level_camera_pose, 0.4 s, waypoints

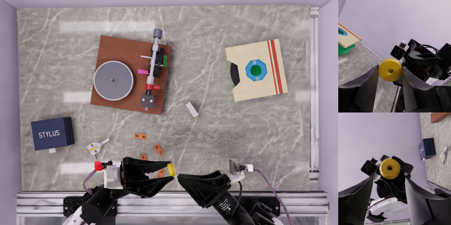R 36 598 -176, -67 10 74, -1 99 -14, 53. L -13 597 -158, 81 -34 48, 20 -61 -77, 37. Camera 856, -1 100 0, 100 1 0
R509650206433510574499599486053 L497649211581466548520439423037

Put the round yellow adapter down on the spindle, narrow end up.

R506650209433509574499599487053 L497650211582467547519438424000
